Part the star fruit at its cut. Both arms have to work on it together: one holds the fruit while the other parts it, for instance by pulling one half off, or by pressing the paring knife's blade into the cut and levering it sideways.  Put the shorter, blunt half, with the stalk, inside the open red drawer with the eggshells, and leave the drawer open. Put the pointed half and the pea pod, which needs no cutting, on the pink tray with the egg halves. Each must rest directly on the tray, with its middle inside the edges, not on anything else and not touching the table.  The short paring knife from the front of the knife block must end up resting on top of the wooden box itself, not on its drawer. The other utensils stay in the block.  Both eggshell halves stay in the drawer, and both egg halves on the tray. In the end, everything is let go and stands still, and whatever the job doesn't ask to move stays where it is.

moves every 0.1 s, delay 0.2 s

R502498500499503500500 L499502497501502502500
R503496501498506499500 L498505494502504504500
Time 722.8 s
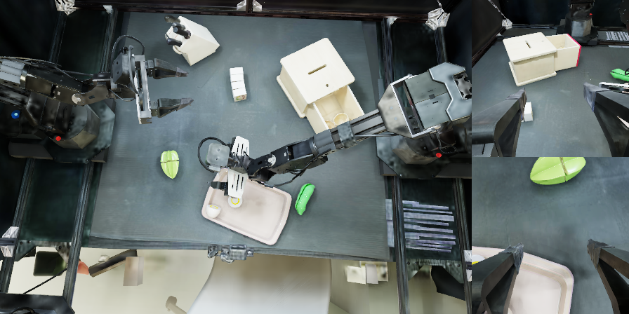C575 R480718297428569509514502599061 L472672336597518514515498401060

R506491502495513499500 L495509487505509509500
R508485502493518499500 L493512483507512512500
R508478501492520499500 L492513481508514513500
R507473502491521500500 L494511483508513513500
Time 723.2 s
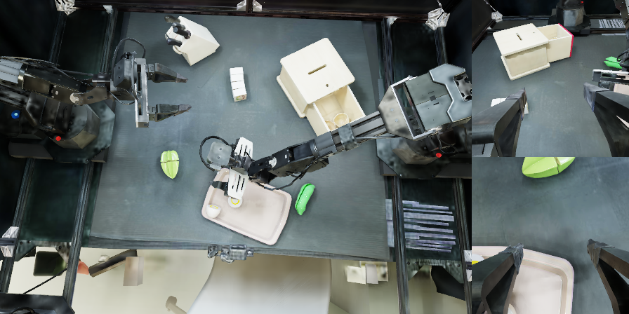C575 R483719298433572515528506596061 L470677331596527505504504400060

R505472501489521500500 L495509484508513514500
R505472501489521500500 L495509484508513514500
R504472501488521499500 L495508485509512514500
R505472500488520498500 L495507485510512514500
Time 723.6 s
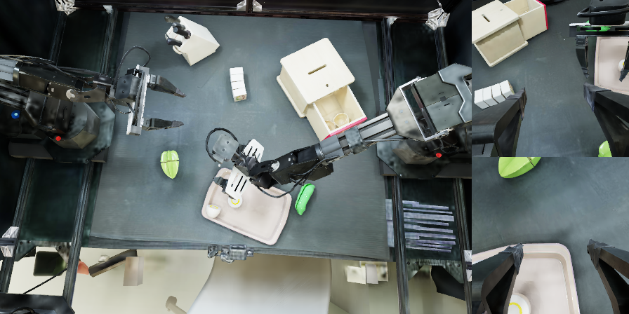C575 R487715299441577524552514585061 L467683324589544492484513402060

R504472500488519498500 L496507486512513513500
R504473500488519498500 L496507484512514513500
R504474501487519497500 L496507484510514513500
R503474502486519497500 L497507485510514514500
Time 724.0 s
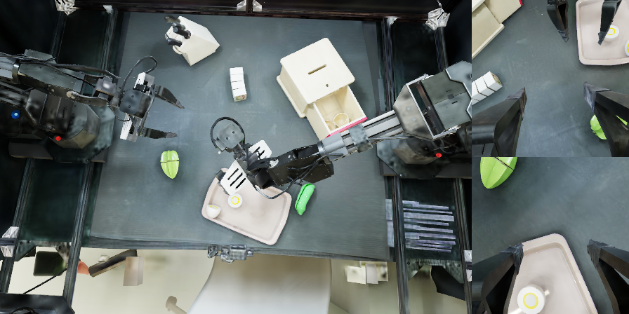C575 R491710299452583527571520567061 L464687319578561486467521408060

R501474504486519497500 L497507486509514514500
R500473507486519497500 L497506485509514513500
R499473508485519497500 L497505485509513513500
R499473508485518496500 L497505485510513513500
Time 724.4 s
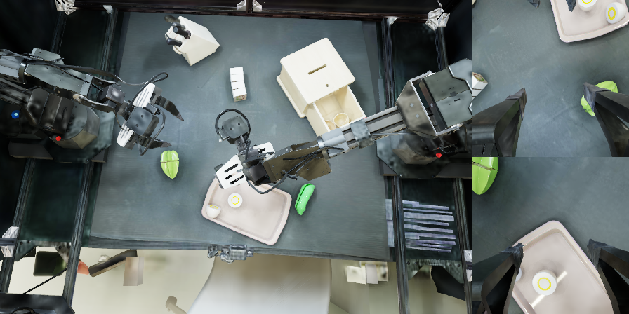C575 R493706298464590523586523546061 L461692314563576483448525418060

R498473507485518496500 L497505486511514513500
R497473507484517496500 L498505486511514513500
R497475508484516495500 L498504486511514513500
R496477509484516494500 L497504487511513512500
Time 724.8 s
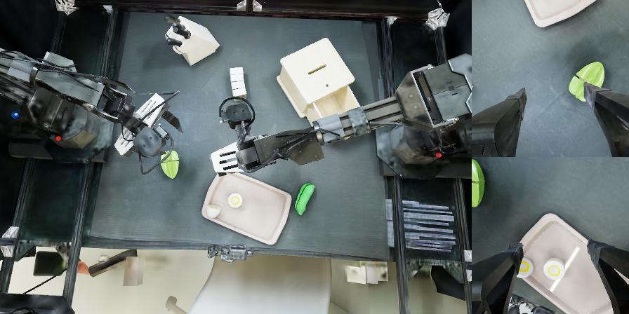C575 R495700299475596513595522523061 L459696309545588485431524432060

R495478509483516494500 L498504487511513512500
R495481509483515493500 L498504487511514512500
R494481510482514493500 L498504487511514512500
R493481511482513493500 L497504487512513512500
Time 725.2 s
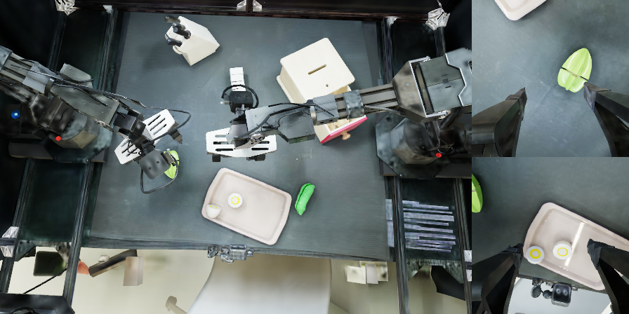C575 R495694301484599497599516501061 L456700305528596493417521448060

R493481510481512493500 L498503487512513511500
R493480510481511493500 L497503488513513511500
R494483509485509495500 L497503488513513511500
R495486508488506496500 L498503488513513511500
